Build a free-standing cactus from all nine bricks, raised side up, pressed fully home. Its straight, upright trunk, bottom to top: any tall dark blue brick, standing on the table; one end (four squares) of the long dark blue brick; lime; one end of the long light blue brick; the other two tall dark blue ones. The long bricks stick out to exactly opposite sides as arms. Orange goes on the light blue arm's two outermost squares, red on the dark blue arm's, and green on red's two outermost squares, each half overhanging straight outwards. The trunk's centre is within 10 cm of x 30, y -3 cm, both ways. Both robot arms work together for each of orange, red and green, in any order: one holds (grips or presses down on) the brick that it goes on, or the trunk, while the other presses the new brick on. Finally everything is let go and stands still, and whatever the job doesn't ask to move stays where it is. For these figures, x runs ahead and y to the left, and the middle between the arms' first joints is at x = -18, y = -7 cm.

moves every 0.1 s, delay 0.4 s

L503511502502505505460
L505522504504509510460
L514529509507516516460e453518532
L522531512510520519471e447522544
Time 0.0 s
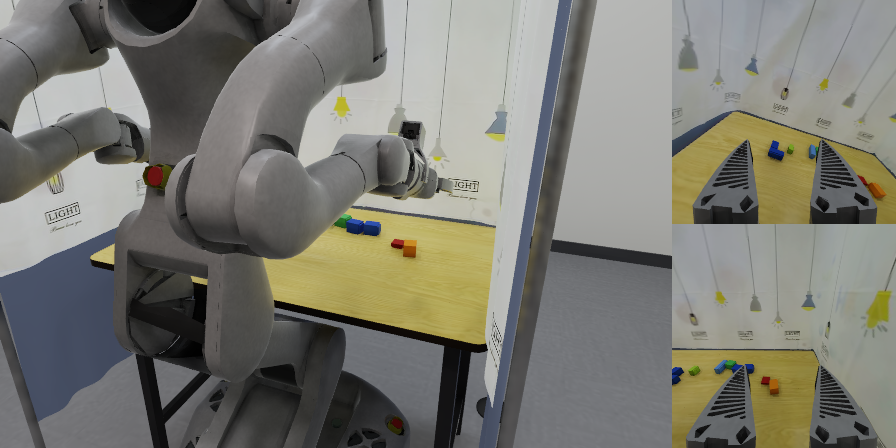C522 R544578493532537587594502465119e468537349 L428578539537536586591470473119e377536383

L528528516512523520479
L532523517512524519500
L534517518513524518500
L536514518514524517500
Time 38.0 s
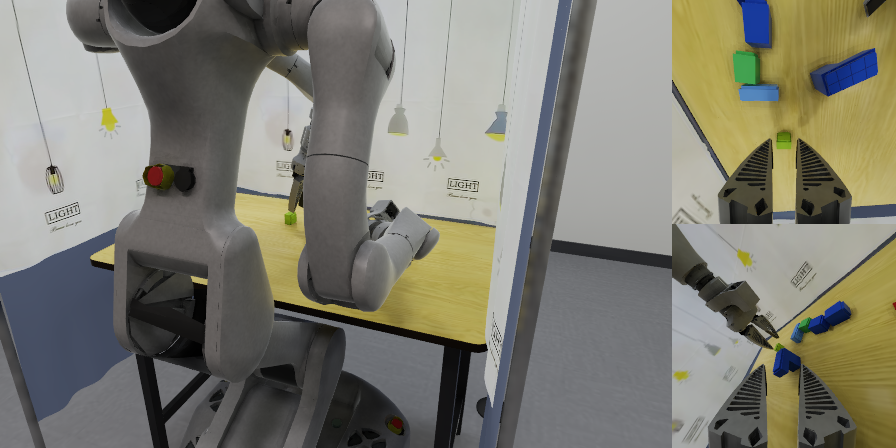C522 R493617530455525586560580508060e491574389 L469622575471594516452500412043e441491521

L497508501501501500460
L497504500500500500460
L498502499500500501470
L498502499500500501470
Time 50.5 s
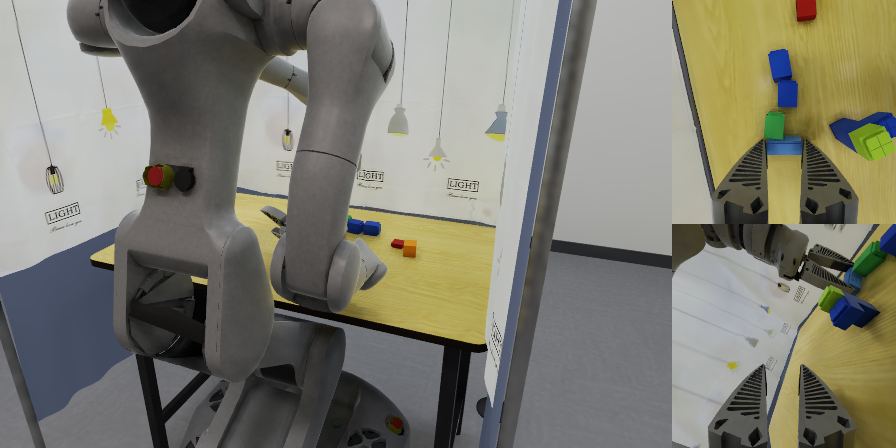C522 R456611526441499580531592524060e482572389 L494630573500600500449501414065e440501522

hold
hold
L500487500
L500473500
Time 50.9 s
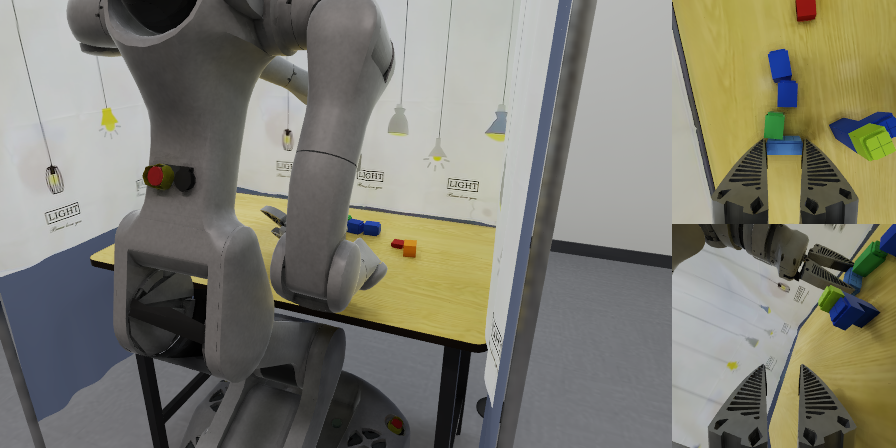C522 R456611526441499580531592524060e482572389 L494630573500600501449501414065e441500522

L501465505497497495490
L502464509494494489490
L501475514491491481490
L502485515489490476490
L498492514489491474490
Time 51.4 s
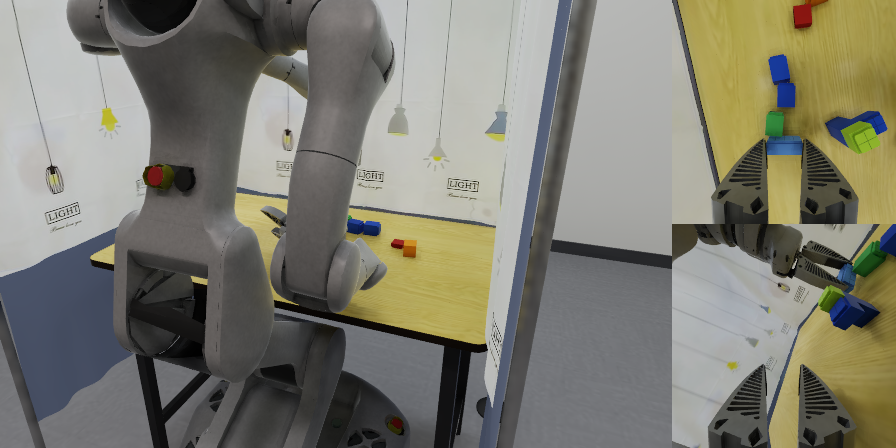C522 R456611526441499580531592524060e482572389 L494624573501600500449501414065e438496524

L496495510489491473490
L493494506490491472490
L490494504492492472490
L486492498493492472490
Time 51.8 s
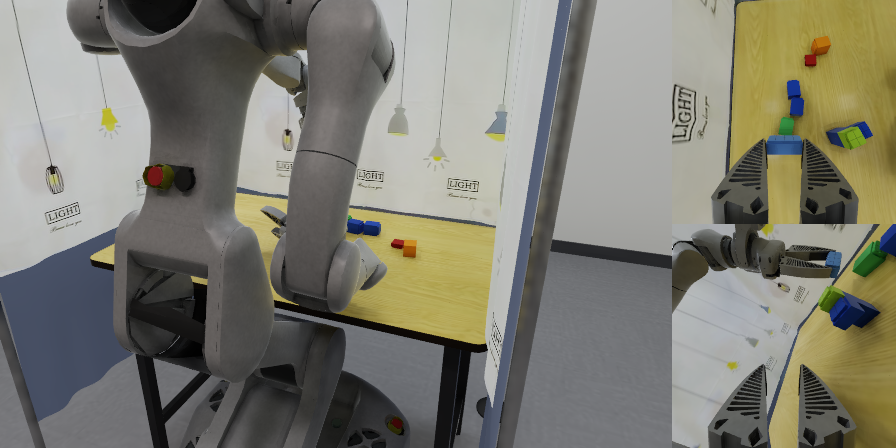C522 R456611526441499580531592524060e482572389 L497614577529595489459502409065e421494530

L484491493494492472490
L482489484494493472490
L481488477494493471490e455544479
L480489466494493472490e459546474
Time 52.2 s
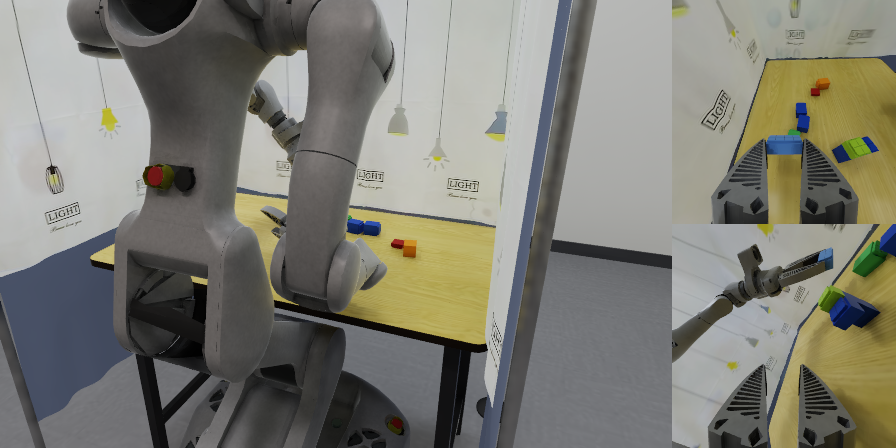C522 R456611526441499580531592524060e482572389 L497610579561577484469505405065e401502533

L477496453492493473490
L480501447491494474490
L483505444490494475490
L489519456492497485490
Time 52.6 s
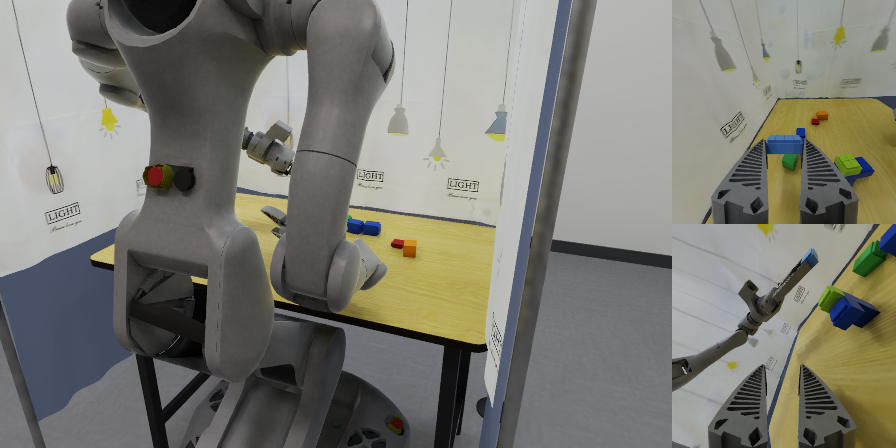C522 R456611526441499580531592524060e482572389 L494602576589544487481509402065e383517528

L495528473496499493490
L500522491499499497490
L502518494
L501508499
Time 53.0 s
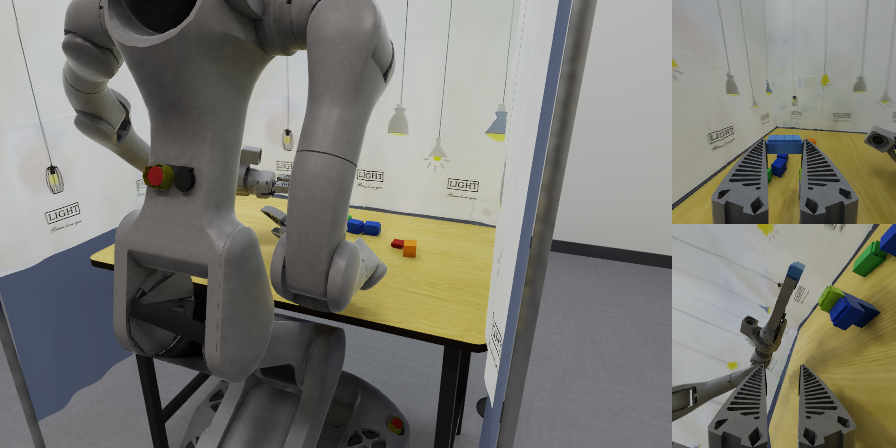C522 R456611526441499580531592524060e482572389 L486600555600504493493502400065e375537516

hold
hold
L500498500
L500498500
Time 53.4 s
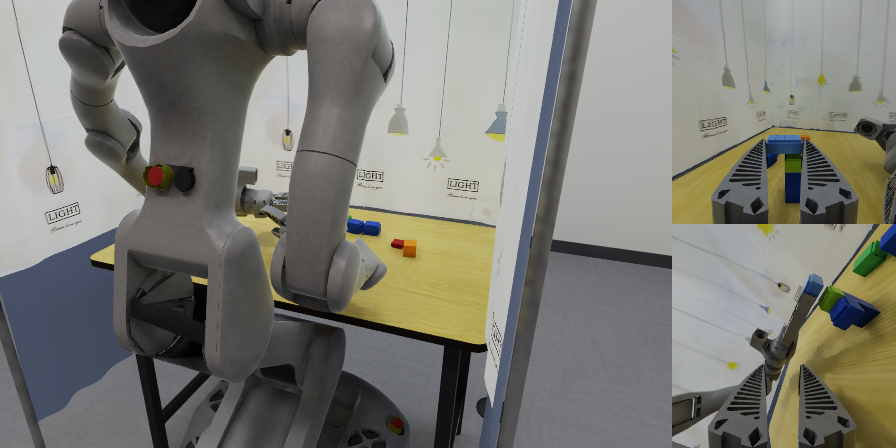C522 R456611526441499580531592524060e482572389 L485608551600500494494500400065e381547512

hold
hold
hold
L499502501500500501490
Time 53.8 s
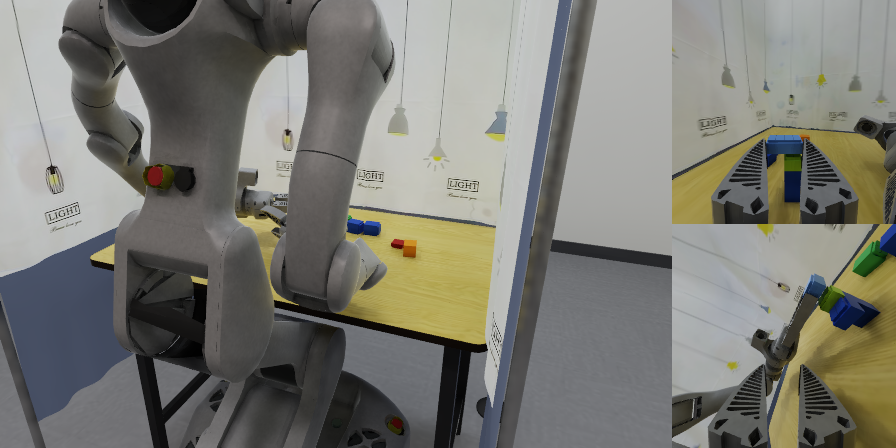C522 R456611526441499580531592524060e482572389 L485609550600500494494500400065e382548512

L499504501
L499505501
L500504500
L501503499
L501503499
L501502499
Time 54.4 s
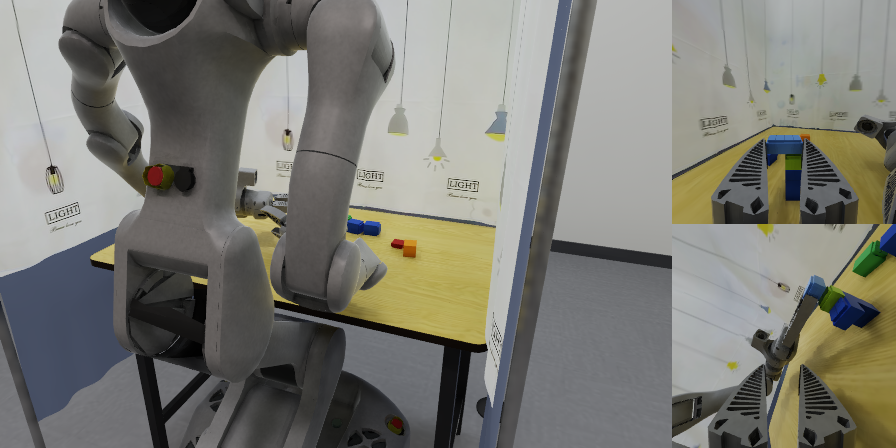C522 R456611526441499580531592524060e482572389 L485609551600500494494501400065e382548512

L501502499
L500502499
L500502499
L500502499
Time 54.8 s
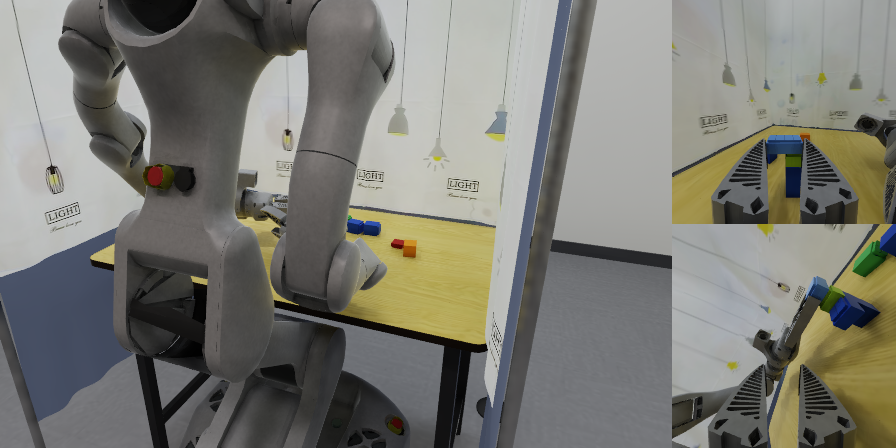C522 R456611526441499580531592524060e482572389 L485610551600501494494500400065e383549511

L500502499
L500502499
L500502499
hold
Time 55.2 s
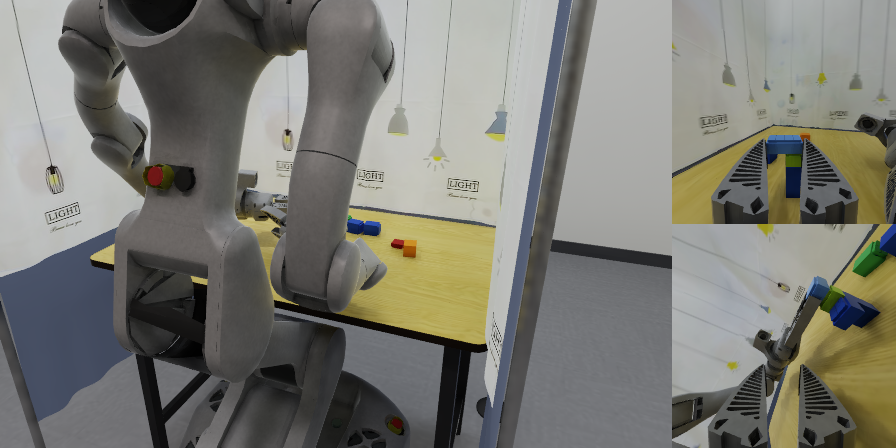C522 R456611526441499580531592524060e482572389 L485610551600500494494501400065e384549511

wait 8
L500500499
L500499499
L500499499
L500499499
hold
L500500500
L501500501
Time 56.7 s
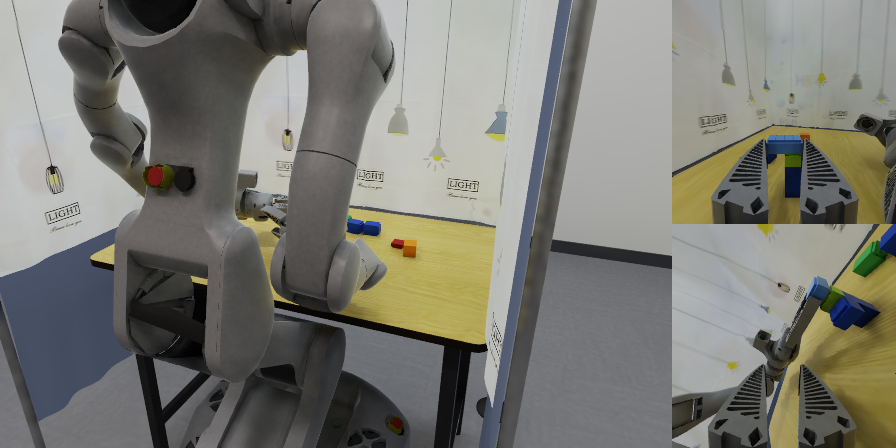C522 R456611526441499580531592524060e482572389 L485611551600500494494500400065e384549511

L501501500
hold
L500501500
hold
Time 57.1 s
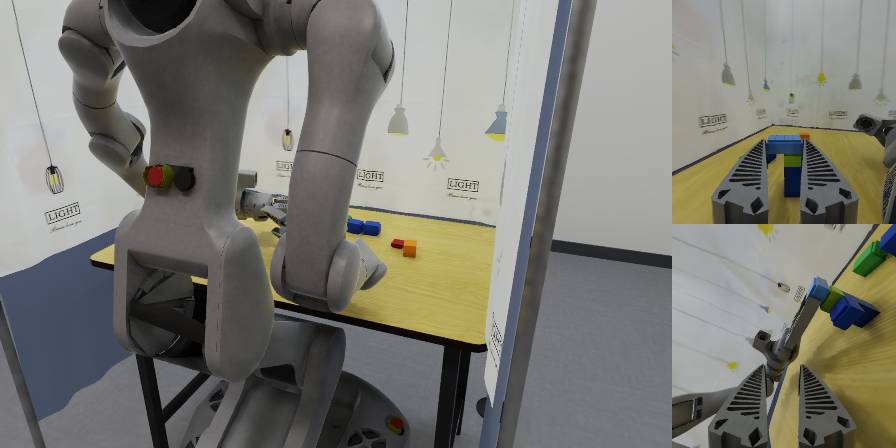C522 R456611526441499580531592524060e482572389 L485611550600501494494500400065e383549511

hold
L501498500
L501498500
hold
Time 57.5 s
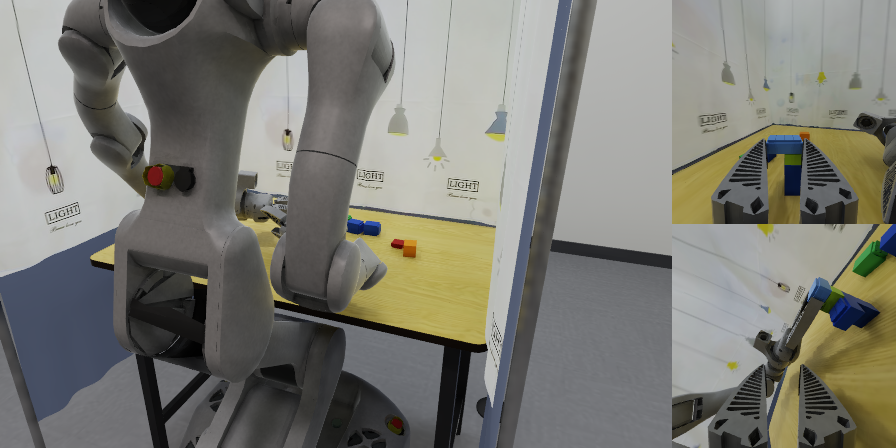C522 R456611526441499580531592524060e482572389 L485611550600501494494500400065e384549511

hold
hold
L500500501
L500501500
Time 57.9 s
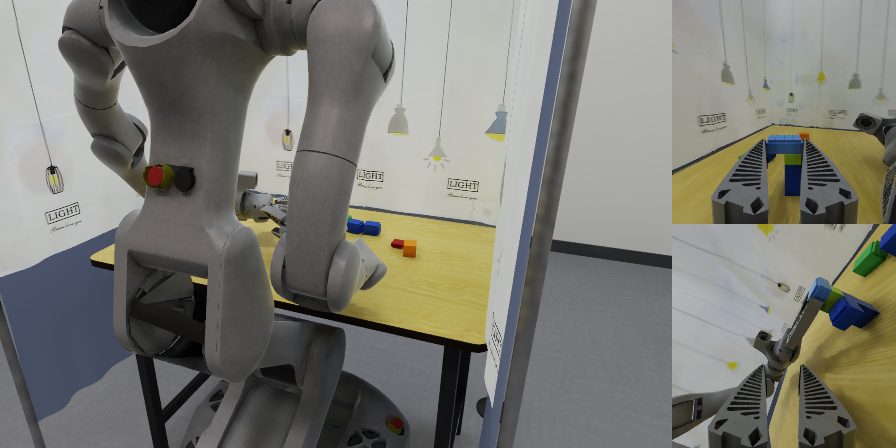C522 R456611526441499580531592524060e482572389 L485611550600501494494500400065e384549511

L500502500
L500502499
L500502499
L500502499
L500502499
L500502498
L499502498
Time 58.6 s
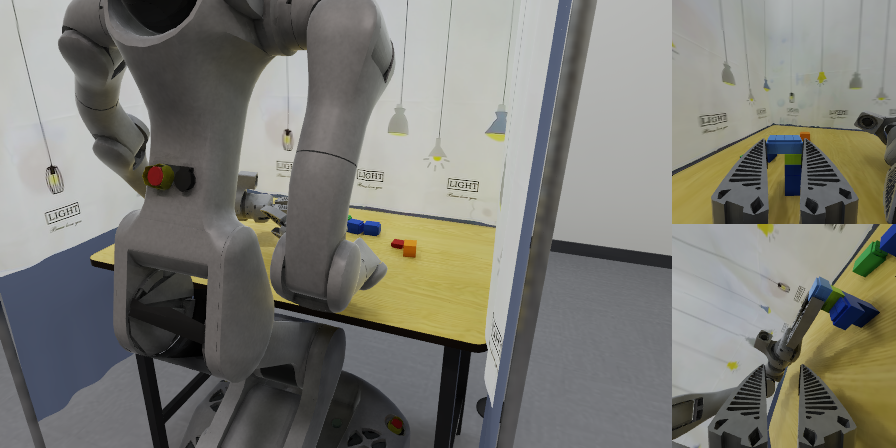C522 R456611526441499580531592524060e482572389 L485612551600501494494501400065e385550511

L499502499
hold
hold
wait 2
R509498502502502494487 L500500500500500501514
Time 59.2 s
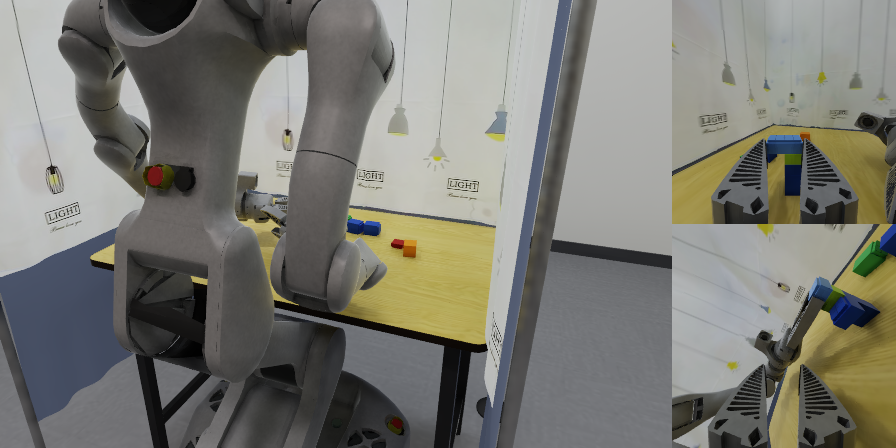C522 R456611526441499580531592524060e482572389 L485612551600500494494501400065e386550511

R518497504505505488487 L500499500500500500513
R530499502506506478495 L500500500500500500513
R536503499505506472500
R542505496502505470500 L487498502
R545509493498505470500 L474498503
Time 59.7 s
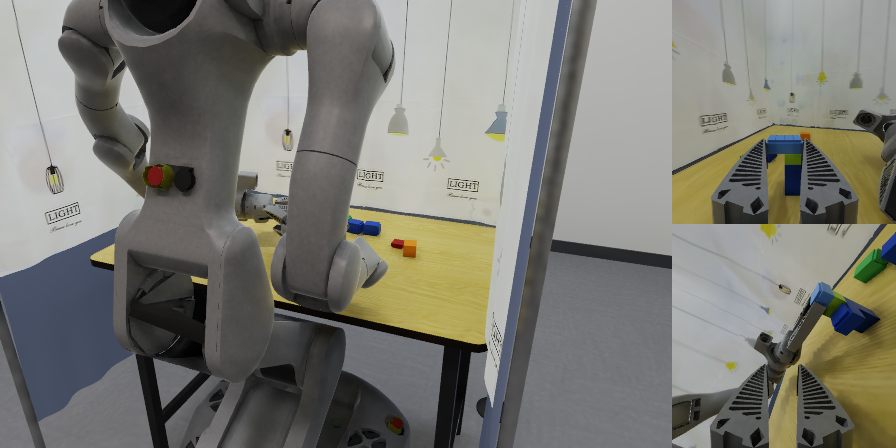C522 R458610528442500582536590525049e482572388 L485612551600501494494501400069e385550511

R551512491495505471500 L468502503500500502500
R554514488492506473500 L469505503500500505500
R556514486491507476500 L487502503500500504500
R556512485490507479500 L504500503
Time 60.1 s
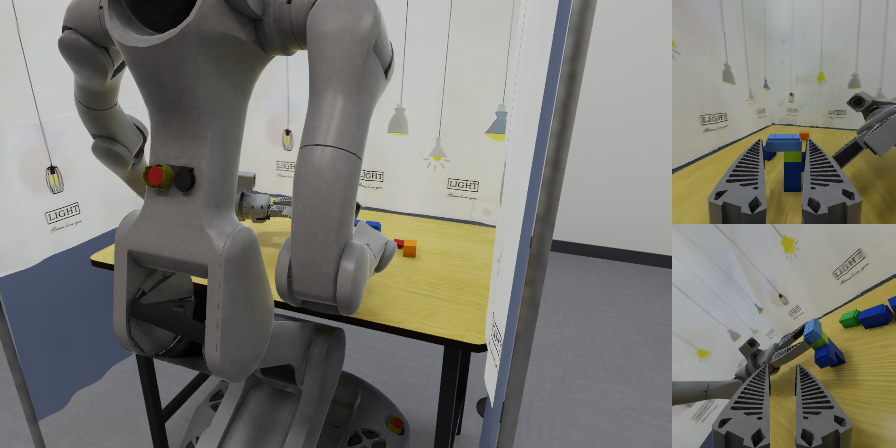C522 R473611528452516586569568526047e484570380 L482612550600500494494500400076e384549511

R557511484490507482500 L508498502
R557508484491508483500 L504498501
R557506482491509485500 L502498501
R557504481491510486500 L502499501
